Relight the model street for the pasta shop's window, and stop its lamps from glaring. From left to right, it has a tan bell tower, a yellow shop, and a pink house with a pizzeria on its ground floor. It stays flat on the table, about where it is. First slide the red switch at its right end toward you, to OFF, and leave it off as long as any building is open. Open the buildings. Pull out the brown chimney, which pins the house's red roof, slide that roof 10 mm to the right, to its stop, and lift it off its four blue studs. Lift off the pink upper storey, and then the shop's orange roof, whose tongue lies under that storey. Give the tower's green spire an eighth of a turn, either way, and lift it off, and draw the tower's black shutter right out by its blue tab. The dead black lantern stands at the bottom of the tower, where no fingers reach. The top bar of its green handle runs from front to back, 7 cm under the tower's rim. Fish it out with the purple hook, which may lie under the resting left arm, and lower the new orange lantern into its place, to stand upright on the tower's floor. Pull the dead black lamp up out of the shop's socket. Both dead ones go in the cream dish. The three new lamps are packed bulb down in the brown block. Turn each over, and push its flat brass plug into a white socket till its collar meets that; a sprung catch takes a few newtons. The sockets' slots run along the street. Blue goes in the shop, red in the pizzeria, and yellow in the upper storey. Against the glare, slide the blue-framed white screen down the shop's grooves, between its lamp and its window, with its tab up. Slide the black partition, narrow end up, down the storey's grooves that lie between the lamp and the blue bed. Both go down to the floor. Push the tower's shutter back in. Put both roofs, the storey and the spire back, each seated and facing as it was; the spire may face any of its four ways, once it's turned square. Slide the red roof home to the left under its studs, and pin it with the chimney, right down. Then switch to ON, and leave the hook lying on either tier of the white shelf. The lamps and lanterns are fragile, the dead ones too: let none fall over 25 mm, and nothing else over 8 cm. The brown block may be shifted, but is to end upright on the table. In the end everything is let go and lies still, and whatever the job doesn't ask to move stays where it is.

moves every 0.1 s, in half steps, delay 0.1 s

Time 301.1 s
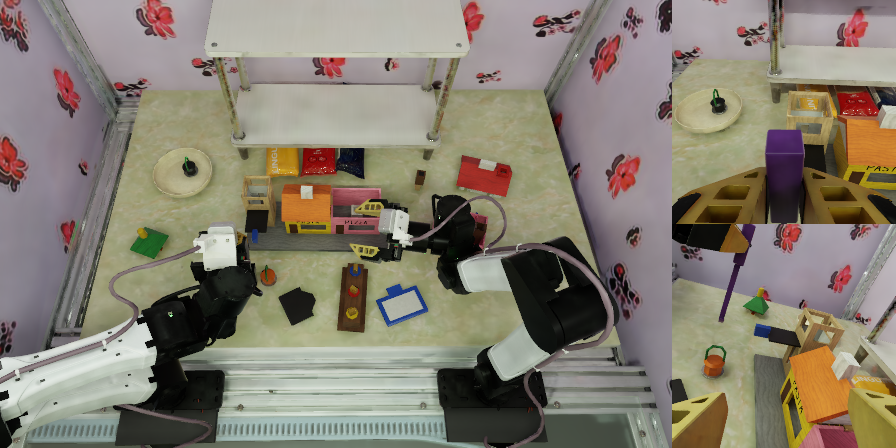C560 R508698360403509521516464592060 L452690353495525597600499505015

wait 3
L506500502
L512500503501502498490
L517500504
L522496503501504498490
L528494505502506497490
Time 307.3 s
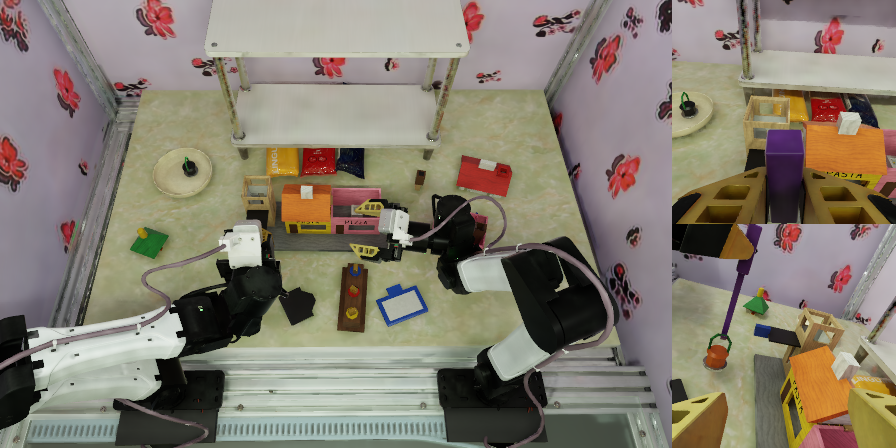C560 R508698360403509521516464592060 L463687354499522598600494502015

L470398494500502514490
L466402504499502519490
L467432524499502523490
L472454541496504524490
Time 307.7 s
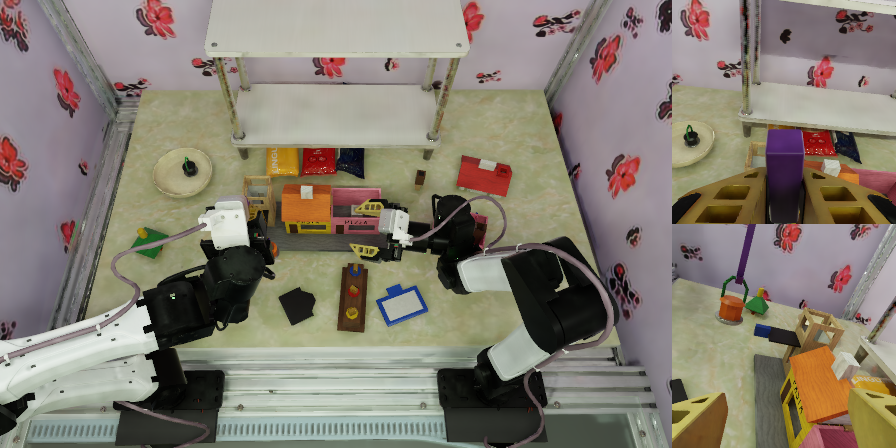C560 R508698360403509521516464592060 L461666354500517599599490502015

L484474552495508521490
L499478555495512518490
L509480557495516514490
L516474559499516509490
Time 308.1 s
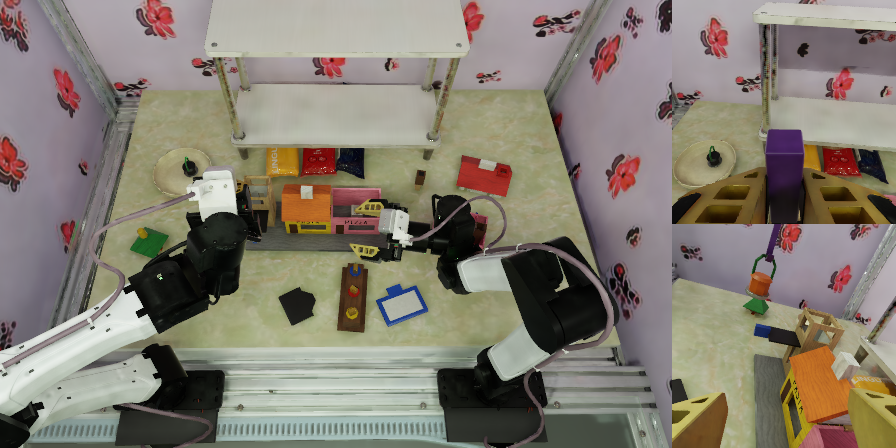C560 R508698360403509521516464592060 L456661361494518598600496507015

L513466559502516504490
L514460561504516501490
L513458559506516502490
L513458559507516500490
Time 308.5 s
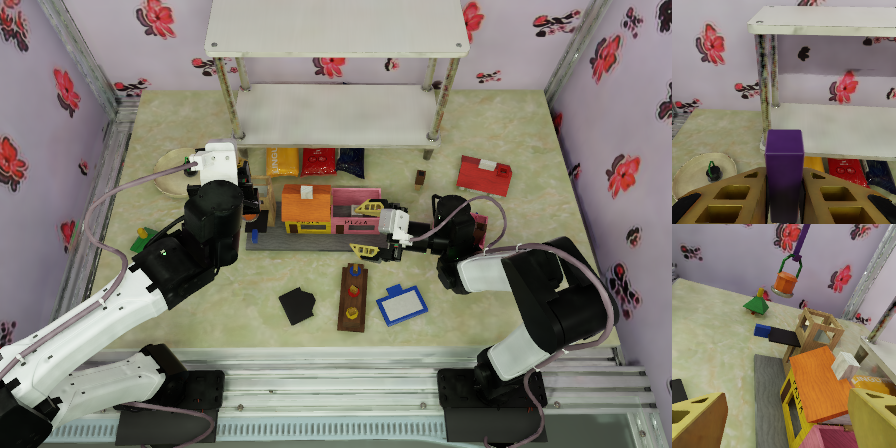C560 R508698360403509521516464592060 L455658372494519598600500506015

L513458559507516500490
L512456561507514500490
L510458560507514500490
L511462558507514500490
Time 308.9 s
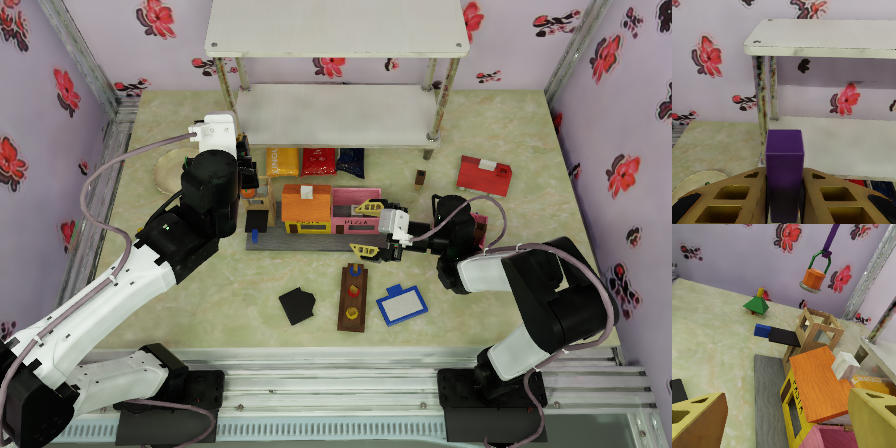C560 R508698360403509521516464592060 L455653382495518598600500505015

L510480546506514502490
L511494534506514502490
L510502521506512502490
L510506514507512500490
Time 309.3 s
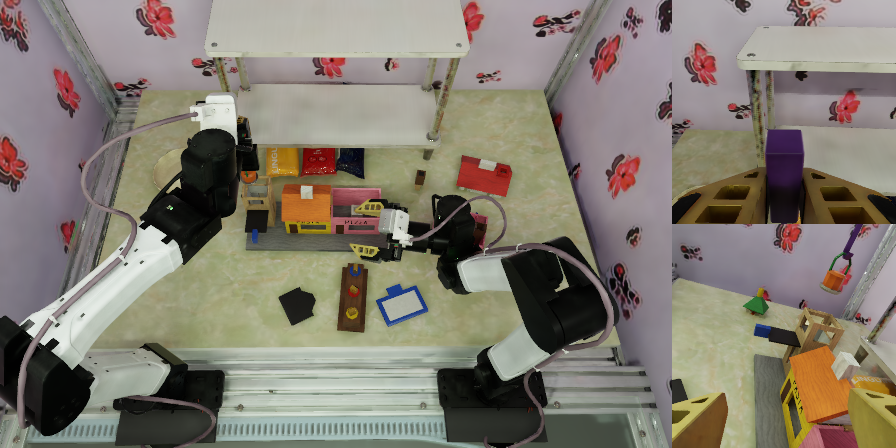C560 R508698360403509521516464592060 L455652388496518598600500504015

L508514510504510501490
L505524506503508502490
L504532505499508504490
L504534505499508504490
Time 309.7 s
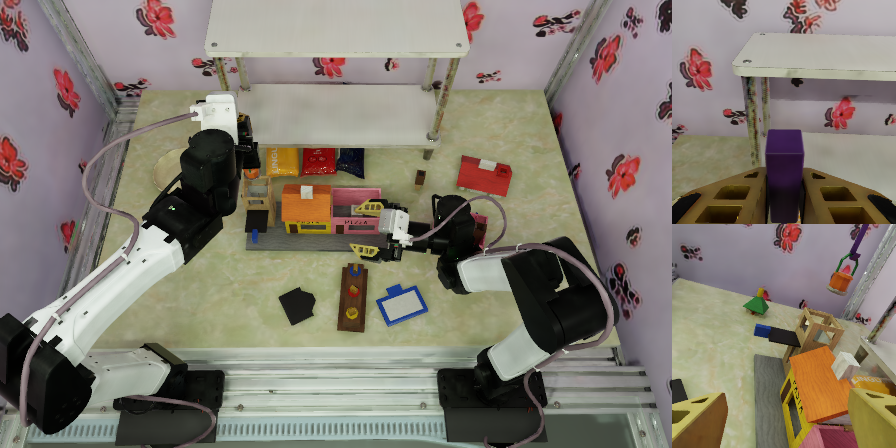C560 R508698360403509521516464592060 L456652389498515599600498503015

L504532505499508504490
L504532505501508503490
L504532505501508503490
L504532505501508503490
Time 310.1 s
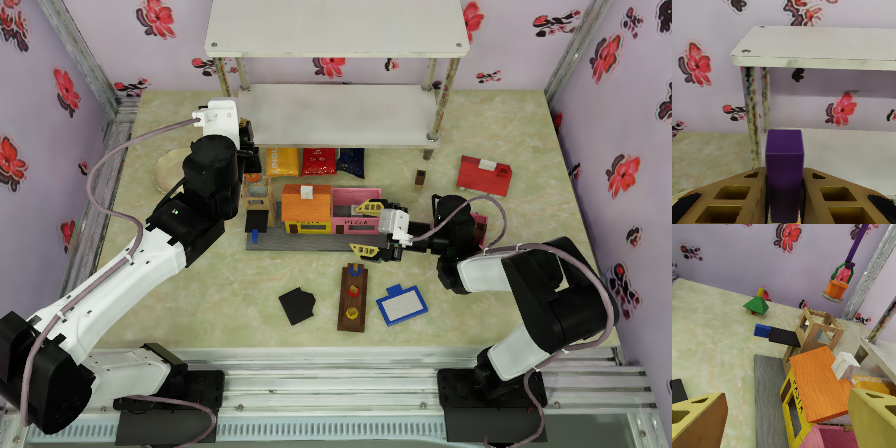C560 R508698360403509521516464592060 L456655389498516599600498503015

L504526505501508503490
L504520505501508503490
L504516505501508503490
L504516505499508504490
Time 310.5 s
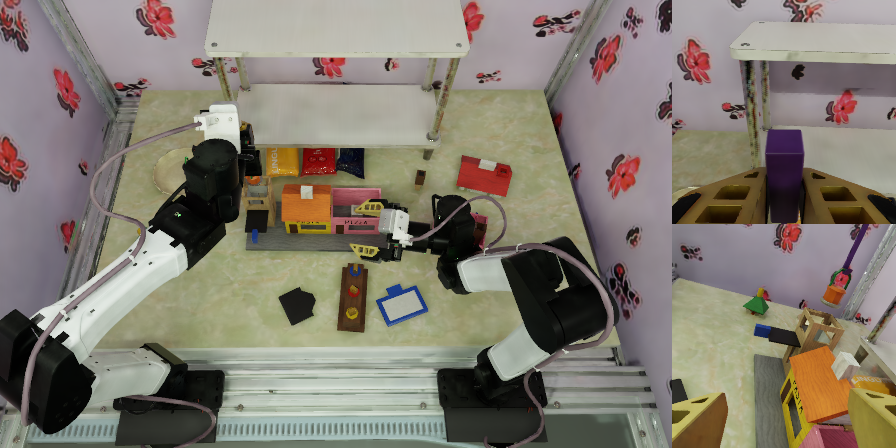C560 R508698360403509521516464592060 L456657389498515599600498503015

L502518504499508504490
L502514504499506504490
L503508502
hold
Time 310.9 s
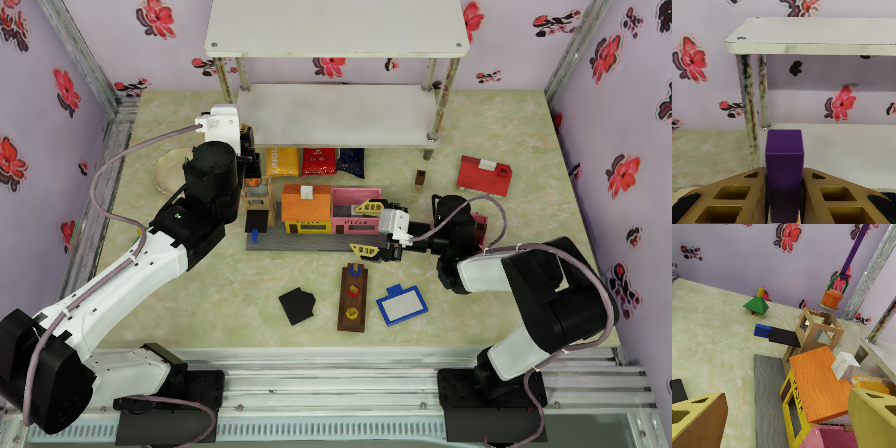C560 R508698360403509521516464592060 L456659390500516599600499500015

hold
hold
hold
hold
